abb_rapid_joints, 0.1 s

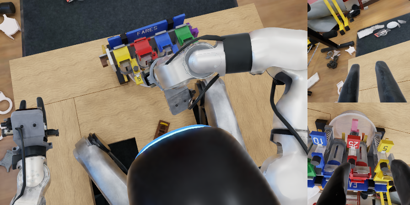R joints -106 -54 81 -11 -25 -19 66, 300 -44 405, 37 5 -93, -11 99 1, 48. L joints 8 87 5 -21 -57 1 16, 329 244 425, 96 -10 -26, -20 -90 -39, 20. Camera 118 34 942, 21 -9 -97, -38 -92 0
T_ROB_R: MoveAbsJ [-105.8,-53.6,81.5,-11.2,-24.6,-18.7,66.4], vmax, fine, tool0;
T_ROB_R: g_MoveTo 47.9;
T_ROB_L: MoveAbsJ [7.5,87.0,4.6,-20.9,-56.7,1.1,16.2], vmax, fine, tool0;
T_ROB_L: g_MoveTo 20.5;

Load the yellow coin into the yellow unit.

T_ROB_R: MoveAbsJ [-103.6,-46.9,81.7,-12.2,-22.8,-13.2,67.4], vmax, fine, tool0;
T_ROB_R: g_MoveTo 47.8;
T_ROB_L: g_MoveTo 21.0;
